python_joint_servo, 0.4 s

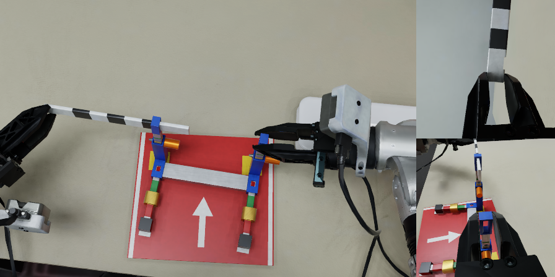R joints -65 -53 62 35 63 -11 75, 311 -48 142, -6 96 -26, 100 6 0, 13. L joints 8 63 -2 2 40 -33 25, 283 225 138, 86 -51 0, 0 -1 -100, 19. Camera 99 -29 689, 34 8 -94, 23 -97 0
right.servo_j([-1.137, -0.926, 1.080, 0.615, 1.105, -0.193, 1.310])
right.gripper.move(0.013)
left.servo_j([0.141, 1.092, -0.039, 0.030, 0.694, -0.583, 0.431])
left.gripper.move(0.019)

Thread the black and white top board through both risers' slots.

right.gripper.move(0.000)
left.servo_j([0.153, 1.052, -0.051, -0.071, 0.700, -0.499, 0.379])
left.gripper.move(0.000)
